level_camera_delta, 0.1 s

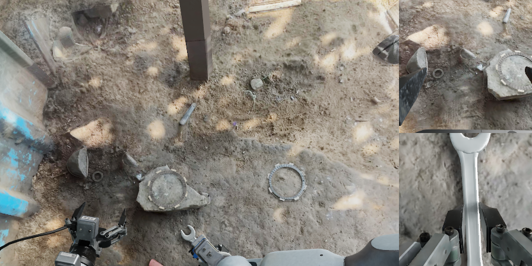R 20 1207 3, -19 96 19, 71 0 70, 16. L -237 992 117, 12 60 79, 99 0 -15, 101. Camera 1222, 0 96 30, 100 0 0

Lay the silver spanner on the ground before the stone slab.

R499500501500500500513
